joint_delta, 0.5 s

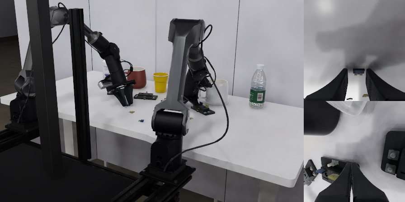R joints 14 114 -66 59 23 -11, 429 -109 19, 39 47 -79, -31 -74 -60, 0. L joints -23 110 -65 -36 47 -82, 303 80 16, -7 -44 -89, 99 -14 -1, 27. Camera -826 -796 500, 79 53 -32, 56 -83 0

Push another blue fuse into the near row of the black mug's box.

L499501502502497498473
